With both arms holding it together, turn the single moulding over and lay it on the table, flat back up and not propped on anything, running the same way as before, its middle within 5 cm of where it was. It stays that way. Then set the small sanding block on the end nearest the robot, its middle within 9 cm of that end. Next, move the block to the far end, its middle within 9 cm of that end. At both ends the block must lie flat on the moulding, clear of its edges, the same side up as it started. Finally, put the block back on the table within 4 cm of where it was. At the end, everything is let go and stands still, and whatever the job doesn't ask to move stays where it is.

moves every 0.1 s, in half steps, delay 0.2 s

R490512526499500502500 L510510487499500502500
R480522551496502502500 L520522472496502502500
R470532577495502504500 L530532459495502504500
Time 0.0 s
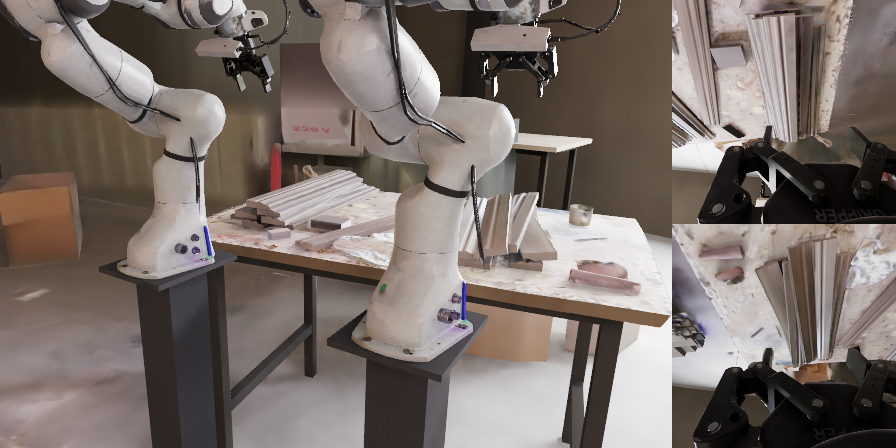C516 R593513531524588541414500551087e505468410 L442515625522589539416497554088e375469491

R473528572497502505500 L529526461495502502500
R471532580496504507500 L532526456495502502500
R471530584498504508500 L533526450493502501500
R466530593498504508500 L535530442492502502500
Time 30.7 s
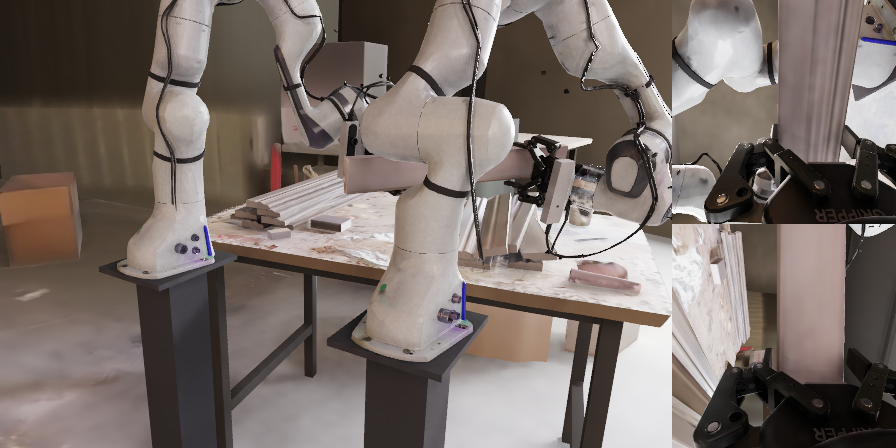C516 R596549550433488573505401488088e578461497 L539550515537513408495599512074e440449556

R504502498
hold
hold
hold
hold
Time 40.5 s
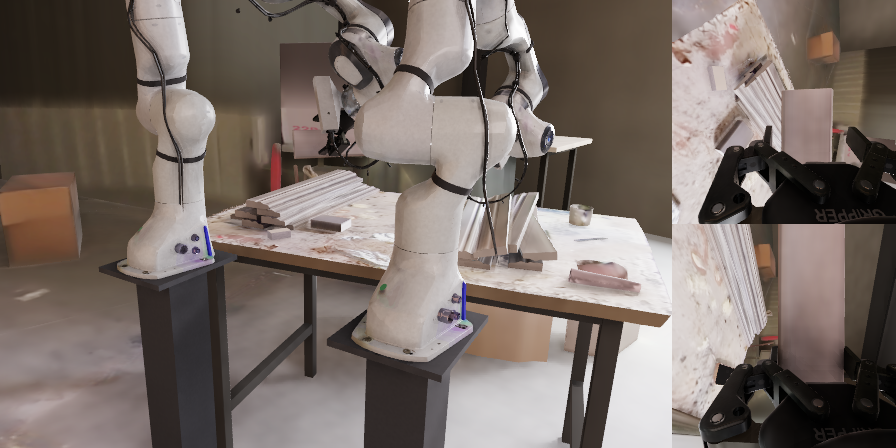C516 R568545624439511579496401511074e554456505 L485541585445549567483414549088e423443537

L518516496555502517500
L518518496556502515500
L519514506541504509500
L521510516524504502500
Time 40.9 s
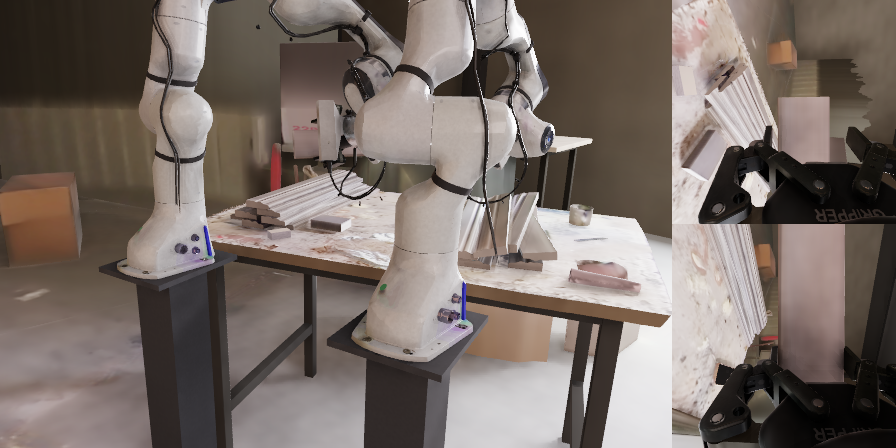C516 R568545624439511579496401511074e554456505 L482543583438520576495402521088e441449548

L520502525513504498500
L518486524508504493500
L516480525507506492500
L514480524507508492500
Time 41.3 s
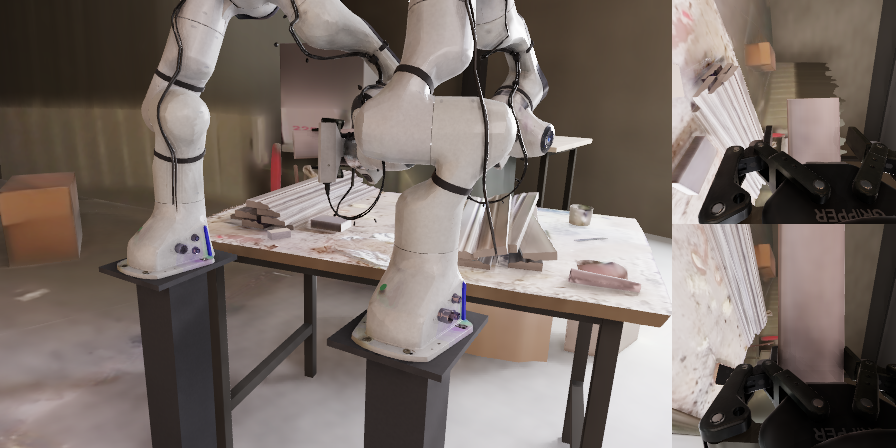C516 R568545624439511579496401511074e554456505 L482547584437511577499401513088e451454553

L511482529506508494500
L509482528506508494500
L509484526506508494500
L508484523504508493500
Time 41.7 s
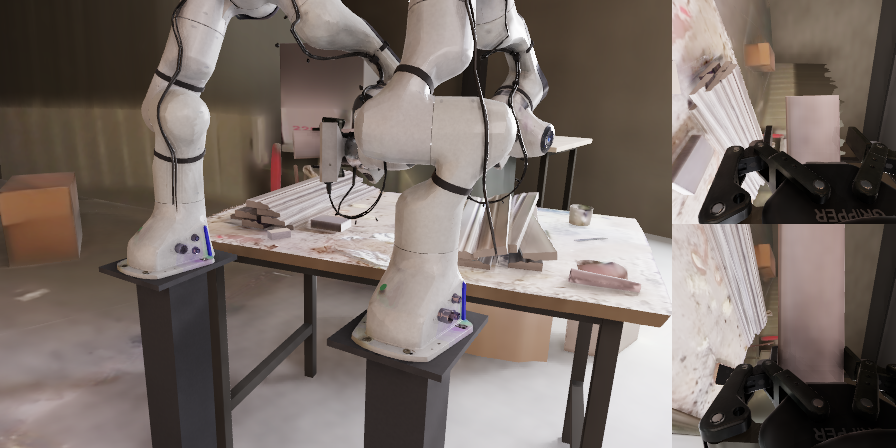C516 R568545624439511579496401511074e554456505 L482547585437510577499401512088e451454553

L510484519504508493500
L510484519504508493500
L511484518504508493500
L506486515503508495500
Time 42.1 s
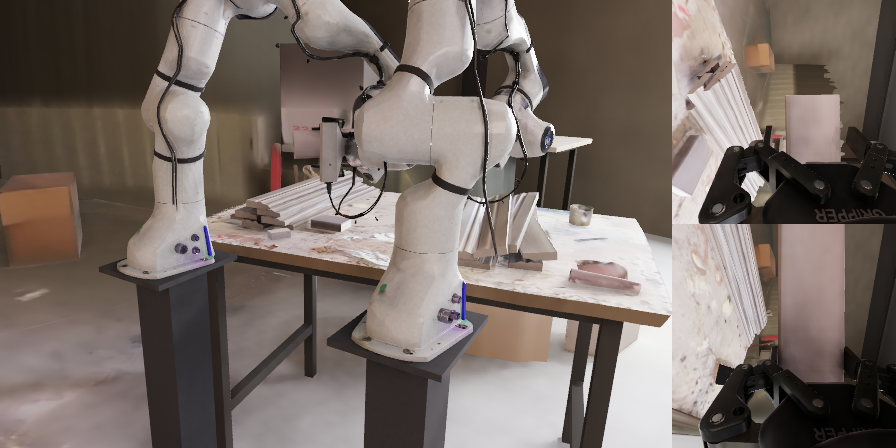C516 R568545624439511579496401511074e554456505 L482547586437510577499401512088e451454554

L502492508500506496500
L501496503
hold
hold
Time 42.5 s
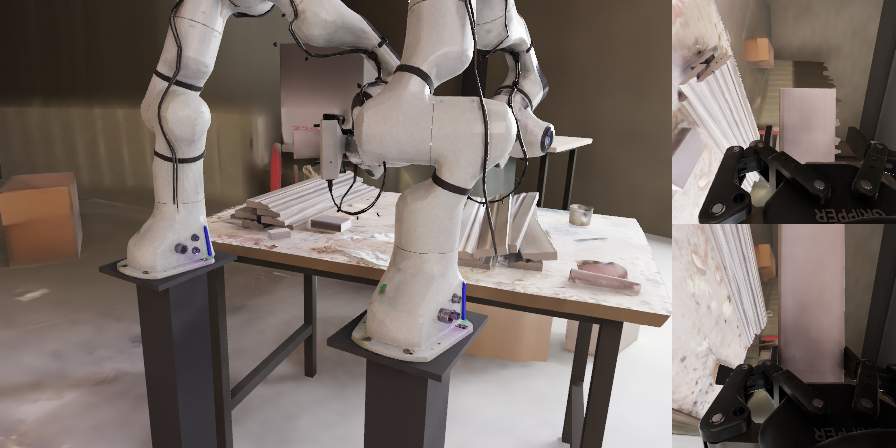C516 R568545625439511579496401511074e554456505 L483545588439510578496401510088e449453553

hold
L502504501
L502504501
L502504501
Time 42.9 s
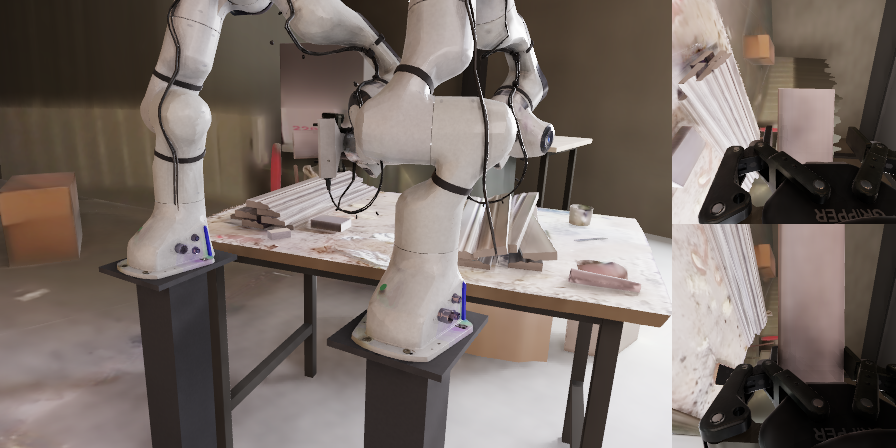C516 R568545625439511579496401511074e554456505 L483544588440511579496401510088e447452552

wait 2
L503504499
L503504502
L504506505
L502506508
L500506512
L498506512
L495506513
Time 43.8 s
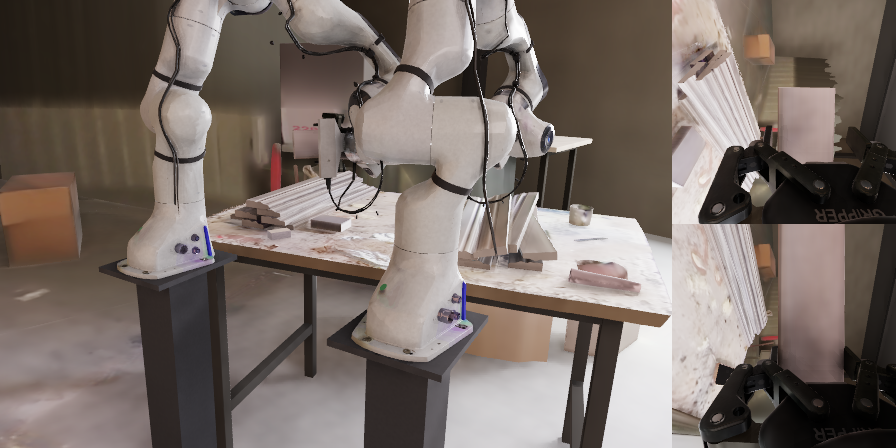C516 R568545625439511579496401511074e554456505 L484544589440511579496401511088e447452553

L492506514
L492506514
L491504516
L491504516
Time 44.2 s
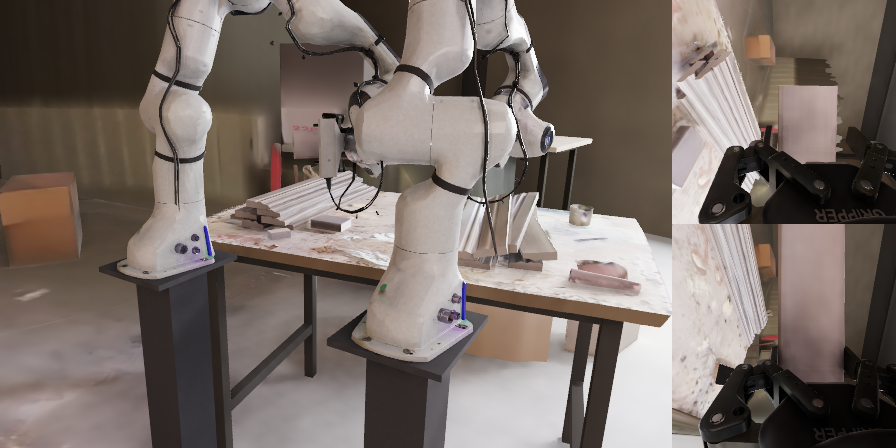C516 R568545625439511579496401511074e554456505 L483545591440511579496401511088e447452553

L492502518
L491502520
L491500516
L492498509
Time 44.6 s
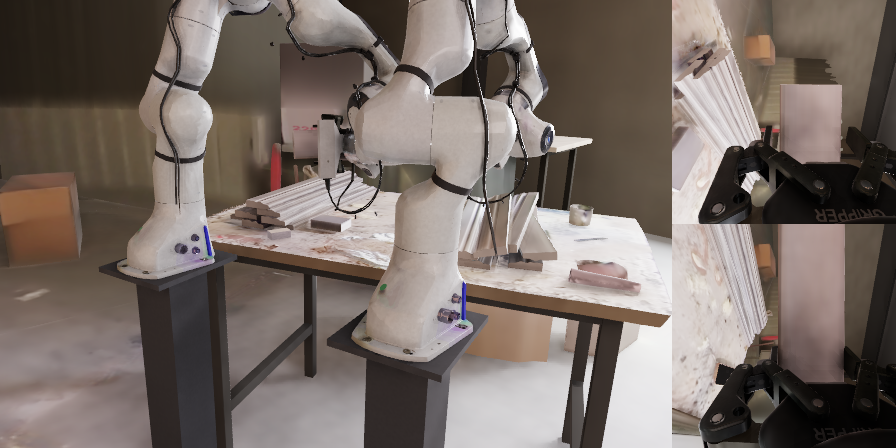C516 R568545625439511579496401511074e554456505 L483546592440511579496401511088e447452554

L493498505
L495496504
L496496502
L496496502
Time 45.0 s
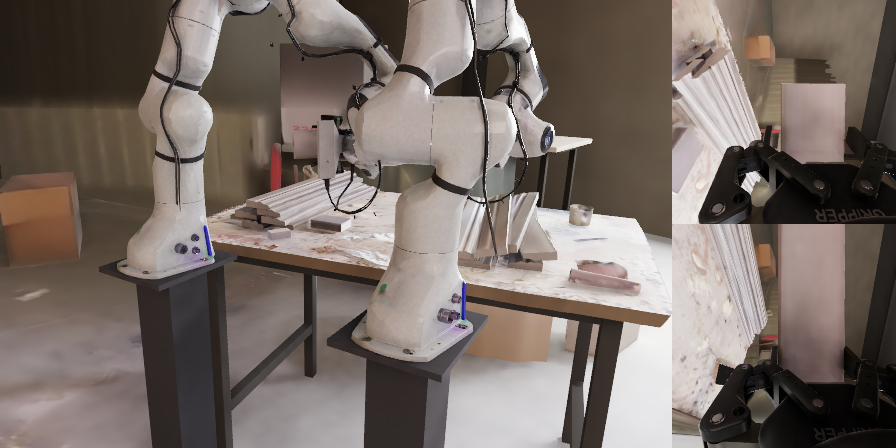C516 R568545625439511579496401511074e554456505 L482546594439511579496401511088e447452554

L496494502
L497494501
L498494499
L501496498
L502498497
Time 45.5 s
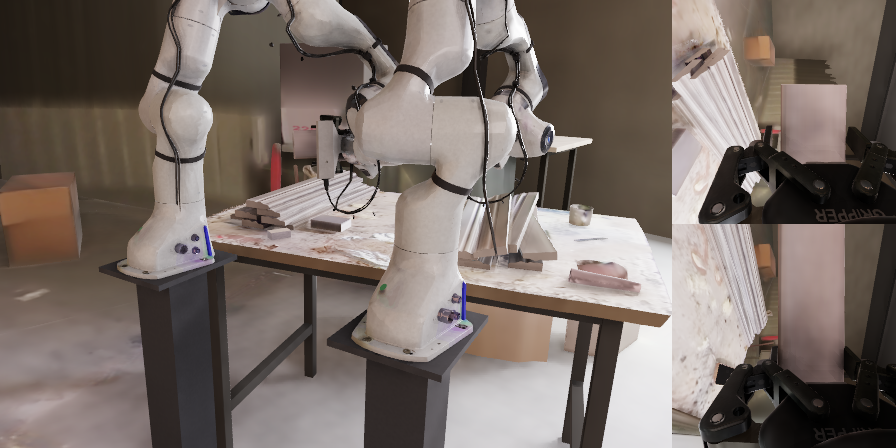C516 R568545625439511579496401511074e554456505 L482546594439511579496401511088e447452554

hold
hold
hold
hold
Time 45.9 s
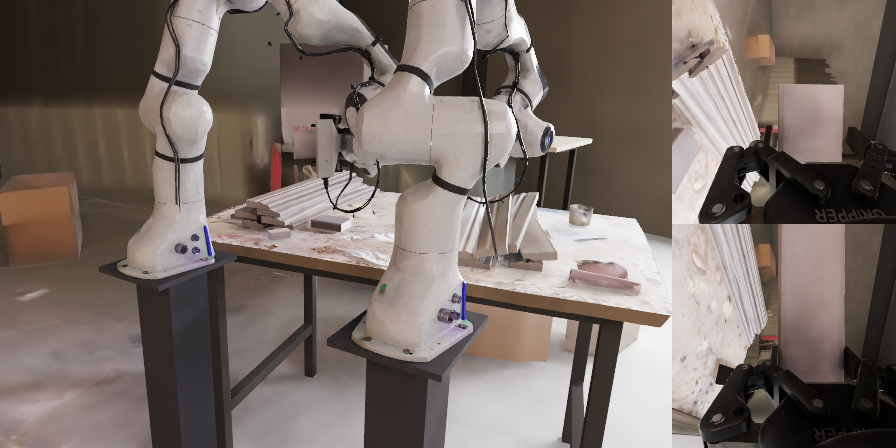C516 R568545625439511579496401511074e554456505 L482545594440511579496401511088e446452553

hold
hold
L498502499500500500460
L498502499500500500460
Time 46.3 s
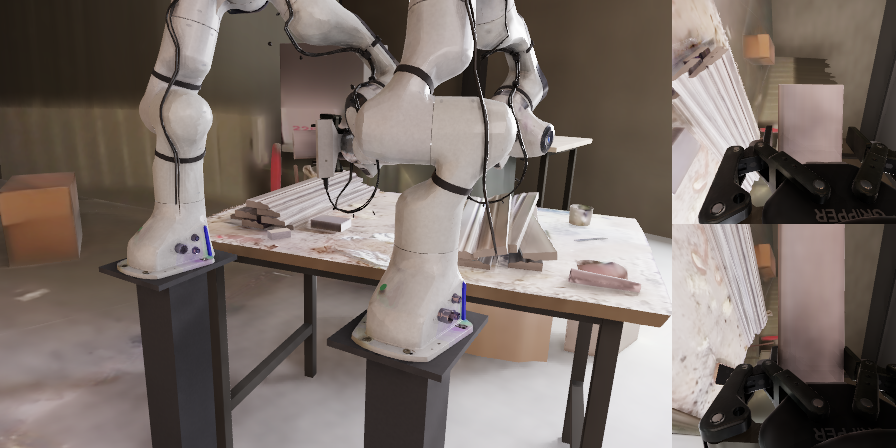C516 R568545625439511579496401511074e554456505 L482545594440511579496401511088e446452553

L498502499500500500460
L500500500500500500460
L498500499500500500460
L498500499500500500460
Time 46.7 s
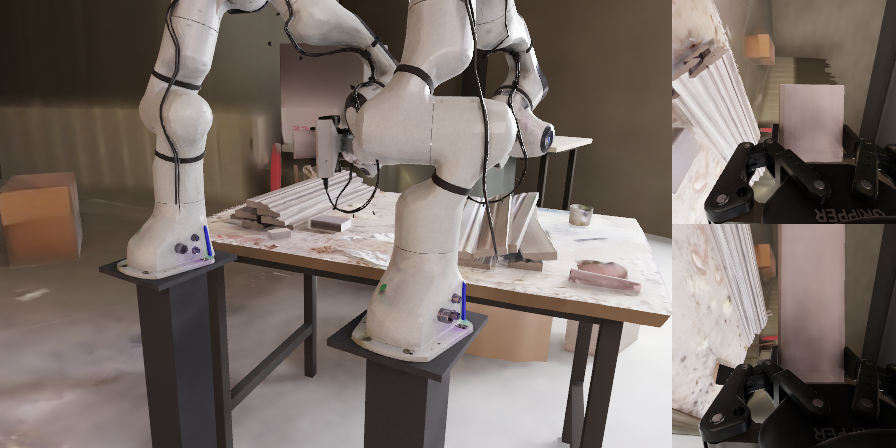C516 R568545625439511579496401511074e554456505 L482545594440511579496401511074e446452553

L498500499
L498500499
L498500499
hold
R494506499489498496490 L493506496489498496490
R485510498474498492490 L487512490475498491490
R476518498461494487490 L478520483459494486490
R463518500452492484490 L471516474452492484490
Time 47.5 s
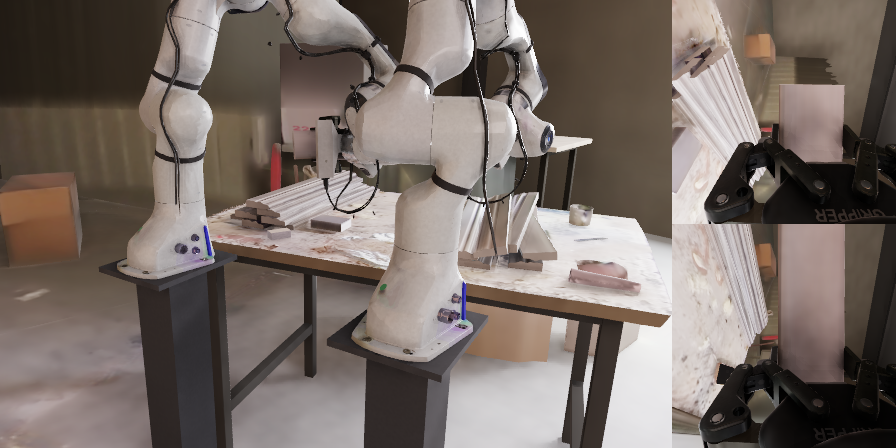C516 R569546624440513579495401513074e554455504 L482547594440513579495401512074e445451553

R459516504448488482490 L469514469448490482490
R458520506448486482490 L471518465449488480490
R458528509449484480490 L477526464449486480490
R461538512449484480490 L483534461450484479490
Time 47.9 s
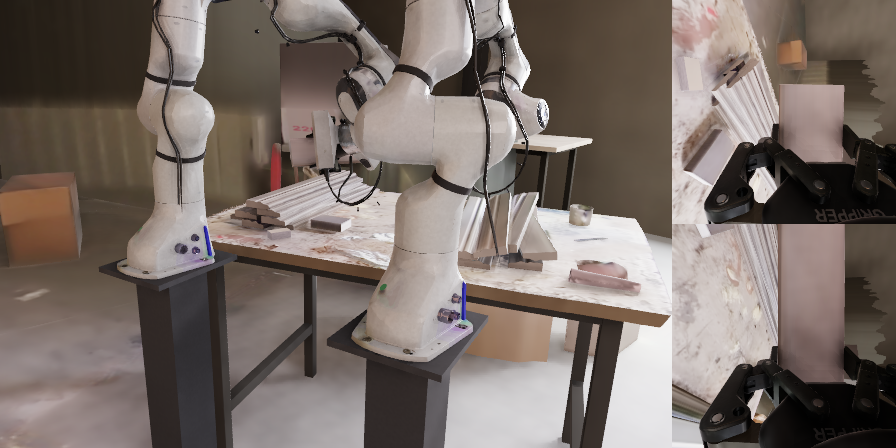C516 R565550624439535571486407534074e550453502 L480551590440535571486407534074e435446547

R464550514450482479490 L489544459448482478490
R466556520448482478490 L494550458448482478490
R468566523449480476490 L500554459449480476490
R470576529450480474490 L506558457450480474490
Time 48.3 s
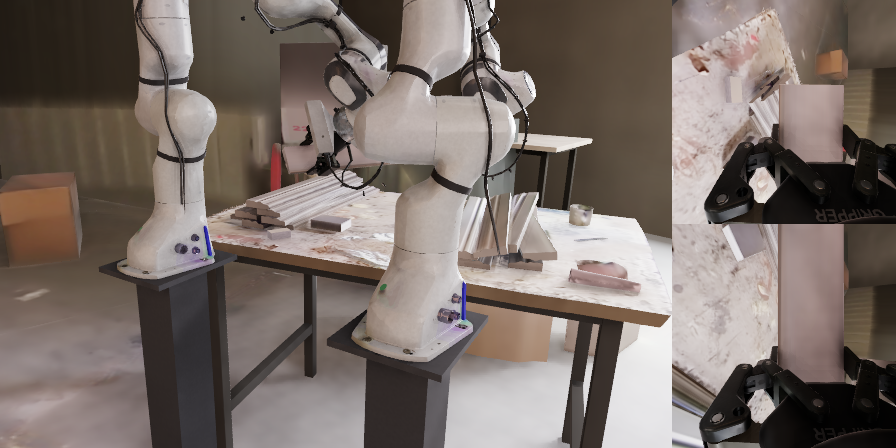C516 R560554623440558555473420554074e547453502 L477556584440558555473420554074e425443540

R471584532451480472490 L510562458449480471490
R472590530449480471490 L512564459450480470490
R474594529450480470490 L515568460451482468490
R477598528450480470490 L519568462451482468490
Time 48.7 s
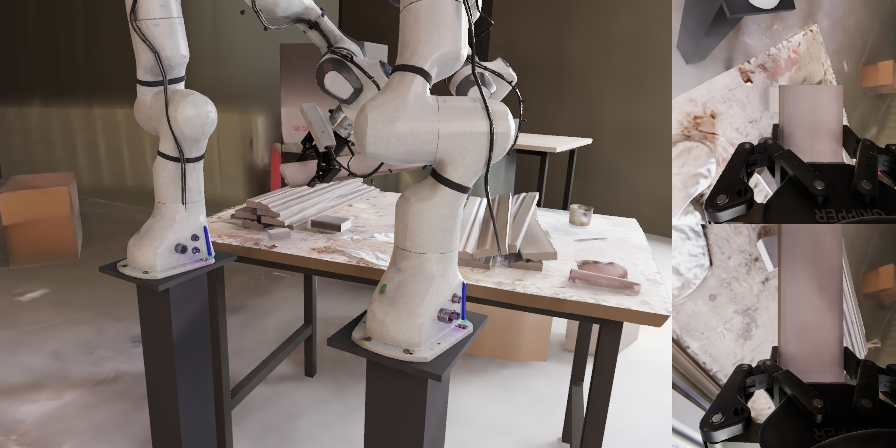C516 R556562625444576534458439568074e545457509 L477566578444576534458439568074e421442538

R482602524451482468490 L521572466452484466490
R484606523452484466490 L523576467453484465490
R491610520453486465490 L523580472454486463490
R494608519457488466490 L524578477458488465490
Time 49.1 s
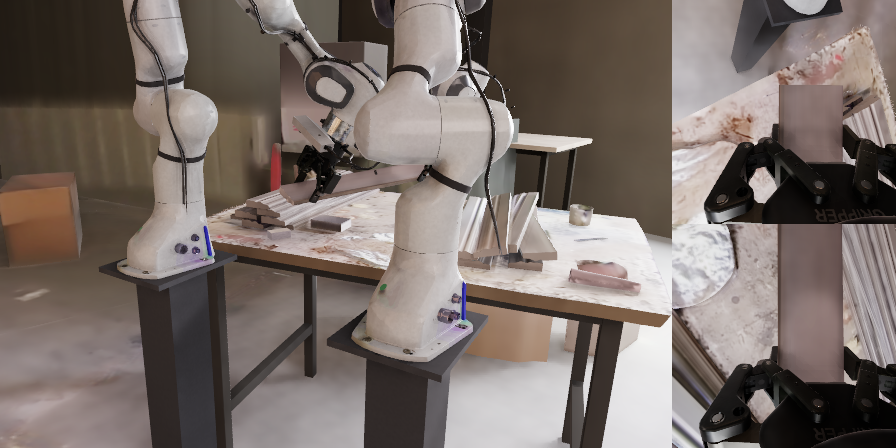C516 R552574626455588510445463575074e541465519 L477578573454588511445463575074e419442539

R499592518466490471490 L523564483466490471490
R506582515473492478490 L525558489472492480490
R511572513480494482490 L526550491478492485490
R516562509486494485490 L528544491481494489490
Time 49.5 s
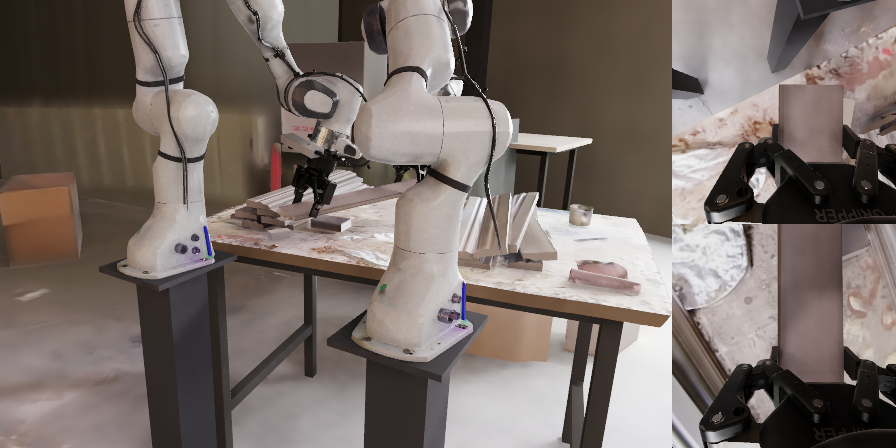C516 R549586628466594491439485578074e537475528 L477588571469595493439485578074e420442542

R517556507487494486490 L526540490484494491490
R515548506489494487490 L524534490485494494490
R513544505491496488490 L521528491487494495490
R511542504491496488490 L518526492487494495490
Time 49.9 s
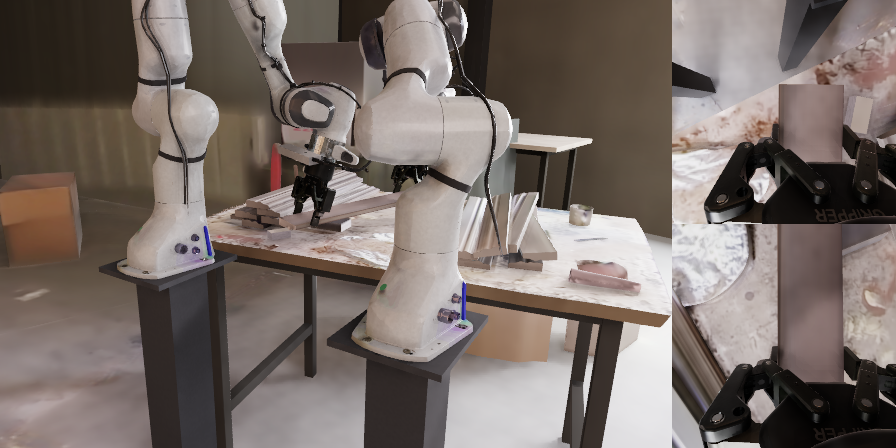C516 R549593628470594485438492578074e536482532 L478594570473596488438492578074e423443546

R511540504491496488490 L518524492487496495490
R510540503493496489490 L518526492487494495490
R509538505493496489490 L517522491489494496490
R509532505494496490490 L517518491490494497490
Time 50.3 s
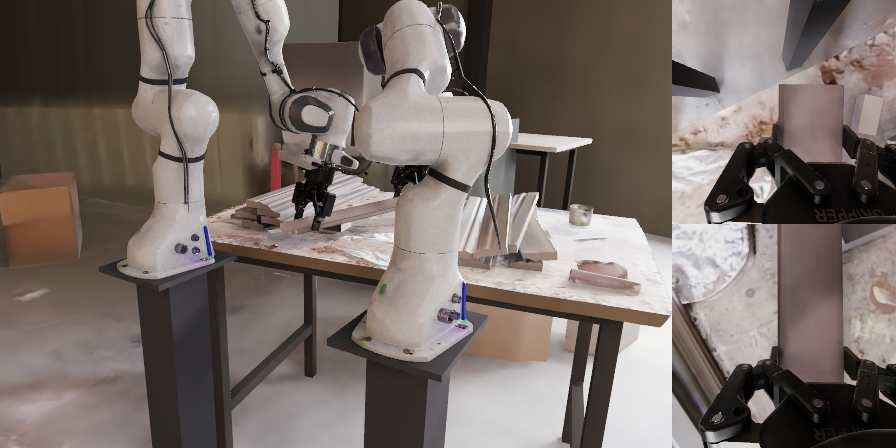C516 R550596628472594483438495578074e536484534 L478598570475596486438495578074e426444549

R509528505494496490490 L517512491490494497490
R509524505496496491490 L516508493492494498490
R509522505496496491490 L516506493492496498490
R509520505495496493490 L516506493492496498490
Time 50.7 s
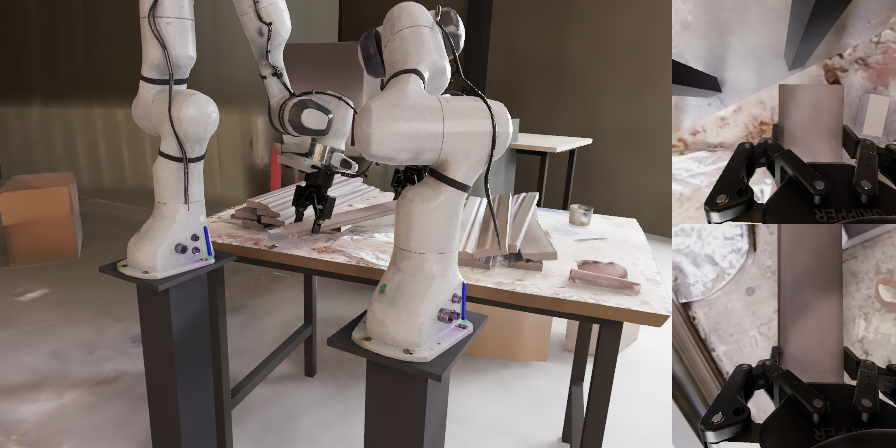C516 R550598628472594482437496578074e536486535 L479599570476596485437497578074e427444551

R506520506495496493490 L515506494492496498490
R506520506497496494490 L512506495494496499490
R506516506498496495490 L510504499
R507510504 L507502499
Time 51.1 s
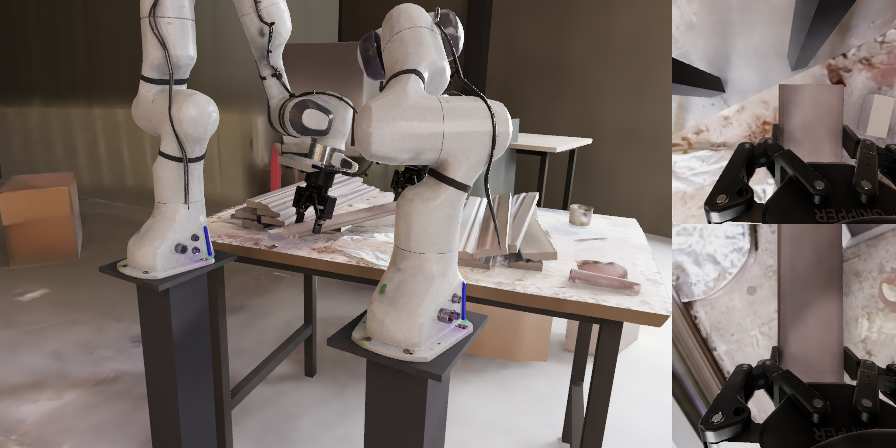C516 R550599628474595481437499577074e536487535 L479600570477596482437499577074e428444551

R506504501 L505498498
R504498498 L503496499
R503496495 L499494497
R501496494 L497494498
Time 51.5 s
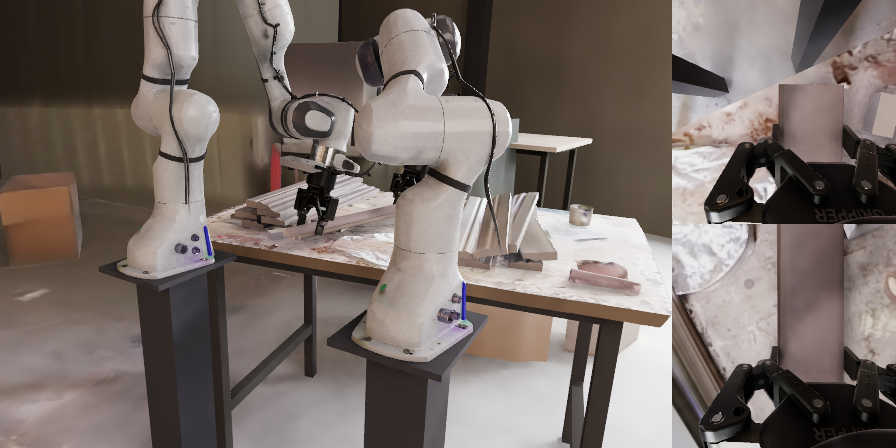C516 R550601629477595480436500577074e535490536 L481601570477595480436501576074e429445553

R499496493 L497496498
R498498495 L497496498
R498498495 L497496498
R498498495 L497496498
R498498495 L497496498
R498498495 L497496498
R500504496 L496502500
R500512496 L495508502
R500518496 L494516503
R499526497 L492522507
R499530497 L492528507
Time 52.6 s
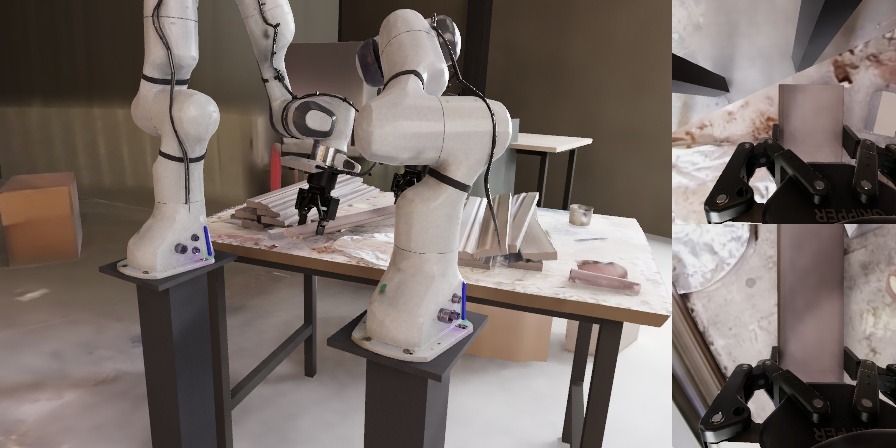C516 R551601629477595480436500577074e535490536 L481601569478595480436501576074e429445553

R500536500 L491534508
R500534500 L492532509
R501534503 L492532509
R500532504 L494532510
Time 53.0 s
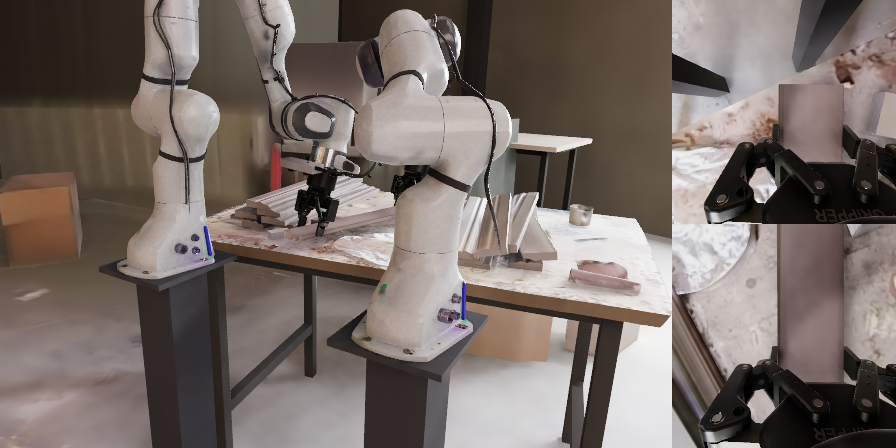C516 R551602629477595479436501577074e535490537 L481602569478595480436501577074e430445554

R502530505 L493532512
R501530507 L495530513
R501528507 L495528513
R501526507 L493526512
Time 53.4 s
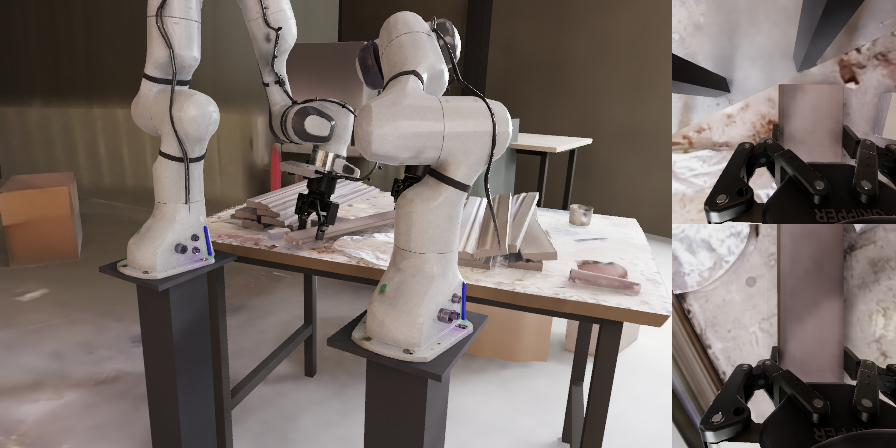C516 R551605628477595479436501577074e535491537 L481604568478595480436502577074e431446556

R501522507 L495524513
R500520509 L494522515
R500518509 L494520515
R500518509 L494518515
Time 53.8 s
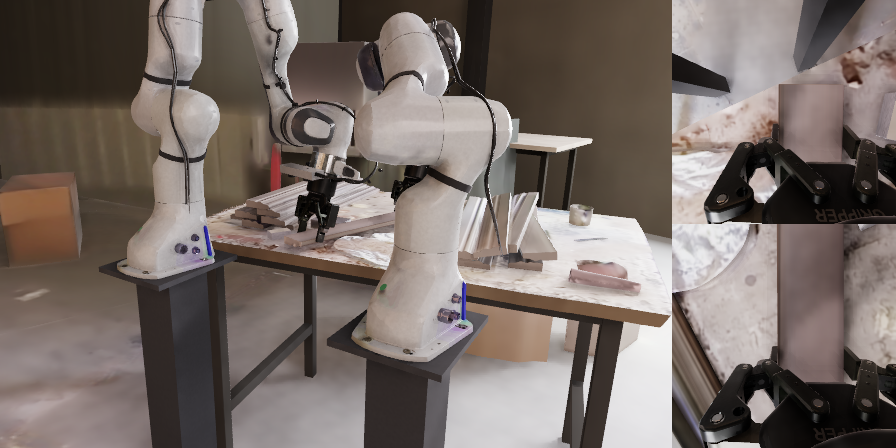C516 R551606628477595479436501577074e535492537 L481605568478595480436502577074e432446557

R500516509 L494518515
R501516507 L493516512
R501512503 L495512509
R502508501 L497506505
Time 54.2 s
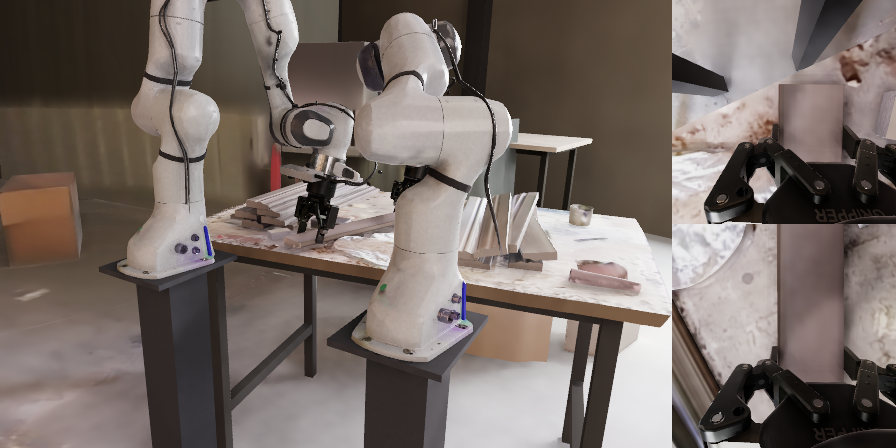C516 R551607629476595480436500577074e536492537 L481606569478596481436501577074e433447558

L498502503
hold
hold
hold
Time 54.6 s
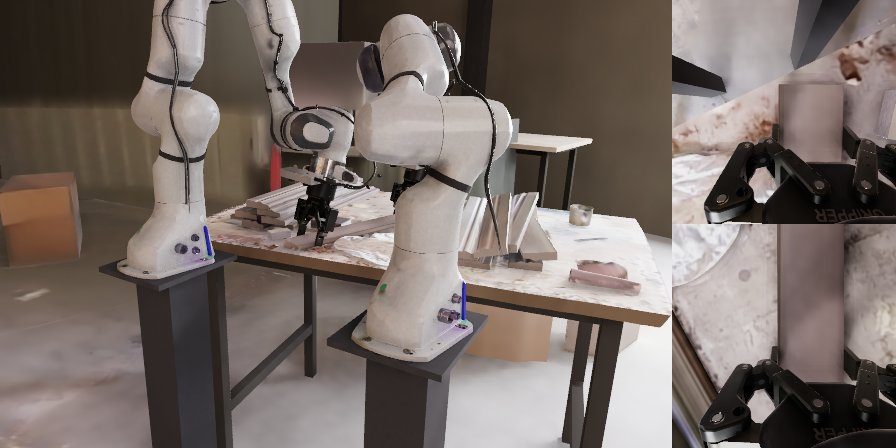C516 R551608629476595480436500577074e536493538 L480608570477595481436500577074e435448560

hold
hold
hold
hold
R502498497
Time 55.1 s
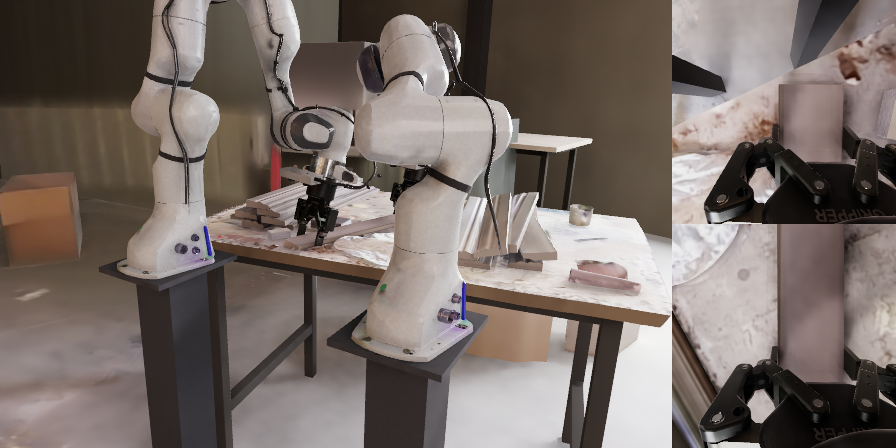C516 R551608629476595480436500577074e536493538 L480608570477595481436500577074e435448560

R502498497
R502498497499500502514 L498496499499498502515
R502498497500500500514 L498496499499498502515
R501498498500500500514 L498496499499498502515
R500500500500500500509 L500498500500500500510
R496500502
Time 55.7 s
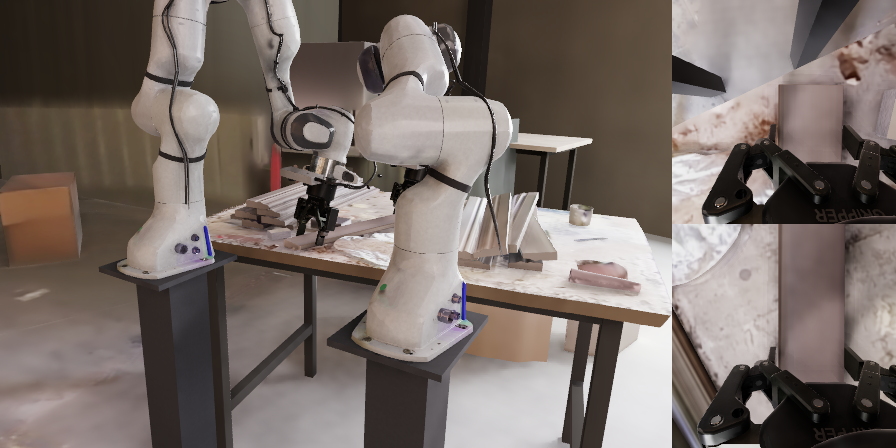C516 R551608629476595480435500576083e536493538 L480608570477595481436500577084e435448560

R494502503 L504498498
R494502503 L504498498
R495502502 L504498498
R495502502 L504498498
R495502502
R495502502
R496494502 L500490500
R499486502 L497484501
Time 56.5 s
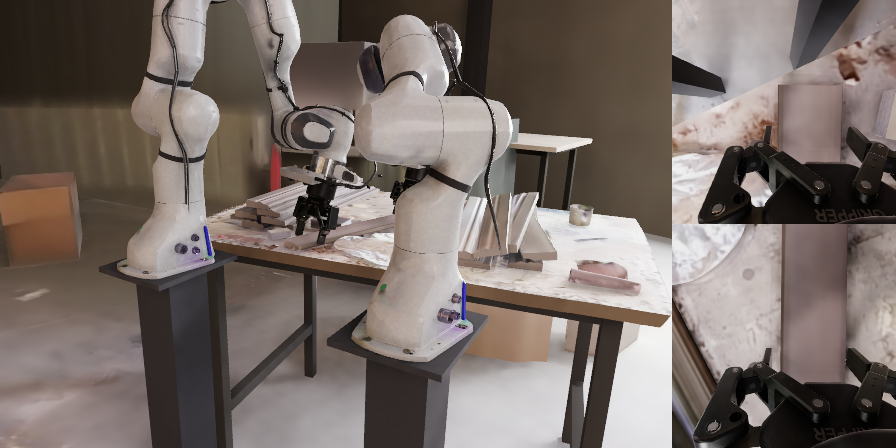C516 R551608629476595479435500576087e536493538 L480608570477595481436500577089e434448559

R499474502 L497472501
R499460502 L494462499
R500462500 L495442513
R500468496 L497428530
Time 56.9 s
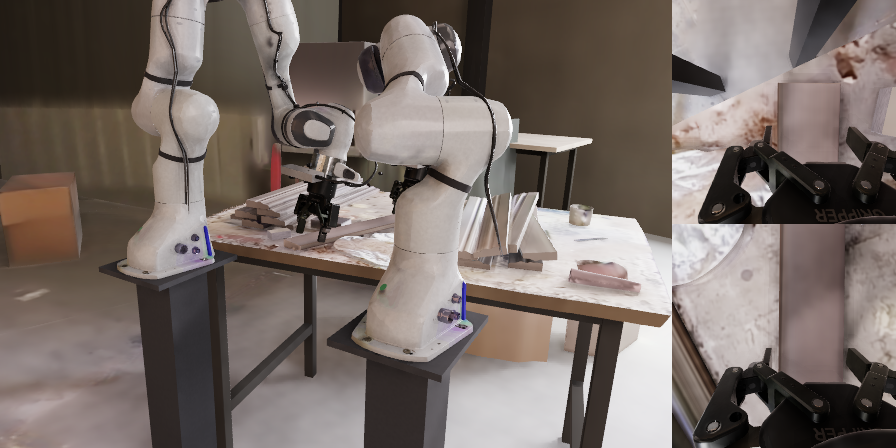C516 R551607629476595480435500576087e536493538 L481606571477596482436499577089e433447558

R500476491 L497416546
R501484487 L498434540
R502486485 L489438549
R502486485 L479442553494498499500
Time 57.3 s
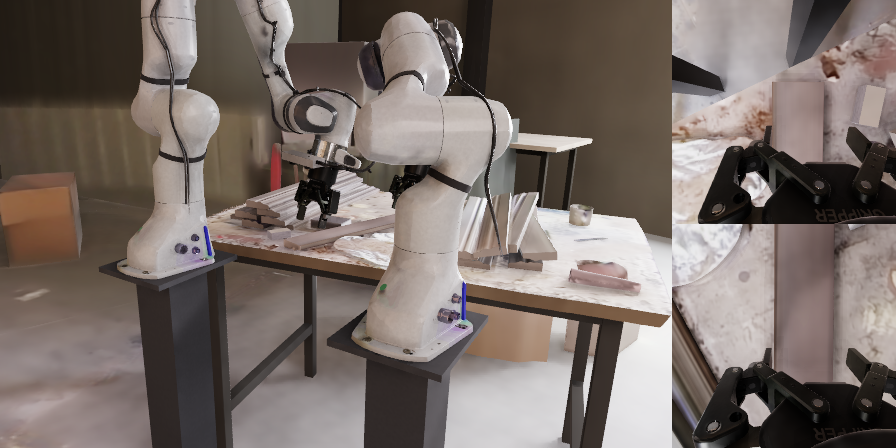C516 R551604631476595481435498576087e536492537 L481596574476596483437498577089e427444552

R502484485 L476440560494498499500
R502484485497502498500 L480454548494498499500
R500482484498502496468 L478452552495498497500
R498480483498502496468 L471450555
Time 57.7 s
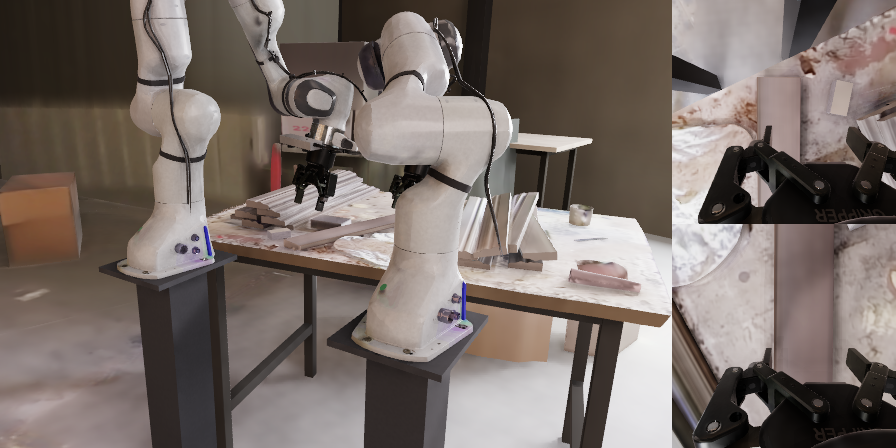C516 R551604631476595481436498576087e536491537 L479587582476596483436498577089e421443547

R498480483498502496469 L465442563
R500482479498502496485 L470454554
R501482478 L468452557
R502482476 L461450561
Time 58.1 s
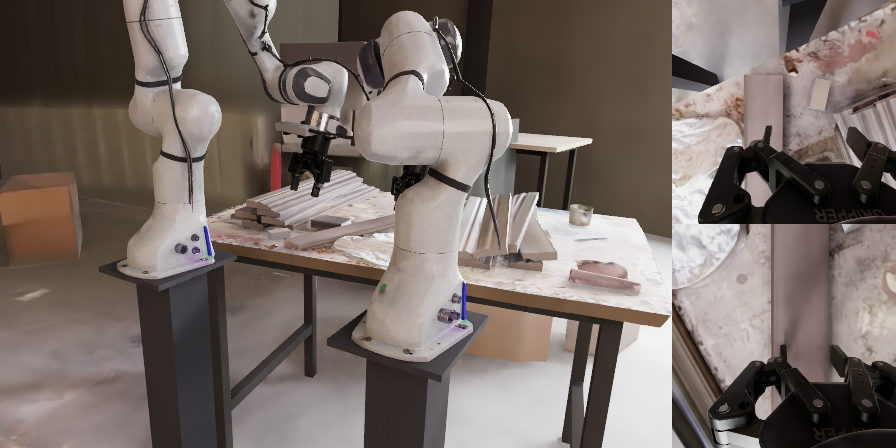C516 R550603631476595482436498577055e536491537 L475580589477596482436499576089e416442544

R500480475498502496500 L454446568
R501482478498502495500 L461458561
R499482477498502495500 L457456563
R498482476498502495500 L452454565
